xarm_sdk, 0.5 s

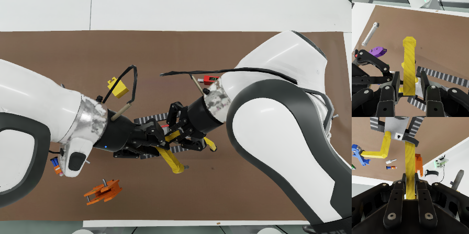R 462 15 264, -38 61 -70, -85 -52 2, 17. L 437 37 303, -29 -65 -70, -45 74 -50, 34. Camera 462 0 748, 11 0 -99, 0 -100 0
right.set_servo_cartesian([461.8, 14.9, 264.5, 178.7, 45.7, -59.6])
right.set_gripper_position(162)
left.set_servo_cartesian([436.8, 37.0, 302.8, -144.8, -30.4, -168.4])
left.set_gripper_position(326)

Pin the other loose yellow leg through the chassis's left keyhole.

right.set_servo_cartesian([461.5, 14.6, 264.3, 178.8, 45.7, -59.6])
right.set_gripper_position(297)
left.set_servo_cartesian([436.7, 36.4, 302.9, -144.7, -30.3, -168.4])
left.set_gripper_position(3)
